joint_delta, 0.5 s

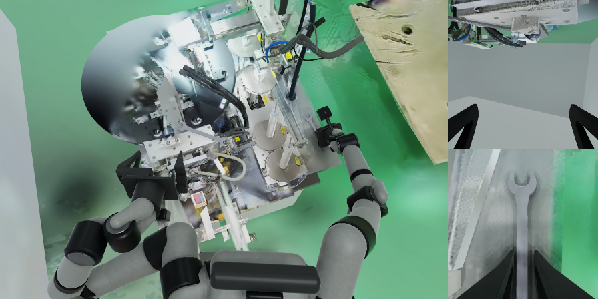R joints -34 26 -36 -48 30 24 -23, 579 -276 13, 51 25 -82, 42 -91 -2, 20. L joints 24 71 126 -141 33 -59 -91, 242 215 575, 93 -4 -37, 1 100 -7, 89. Camera -38 58 1284, 39 3 -92, 3 -100 -1

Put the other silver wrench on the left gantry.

R500511491482519506513480
